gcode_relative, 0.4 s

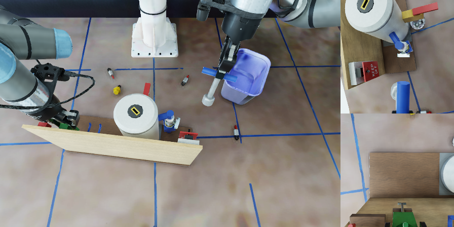R 616 -273 259, 0 0 -100, 16 99 0, 42. L 543 190 410, 24 -10 -97, -91 32 -26, 16. Camera 849 21 817, -42 6 -91, 5 100 4

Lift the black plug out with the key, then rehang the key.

T1 G91 G1 X1.5 Y-0.4 Z1.1 A0.0 B0.0 C0.0 S0.3
T2 G91 G1 X2.3 Y10.1 Z2.4 A1.1 B3.5 C0.5 S0.1
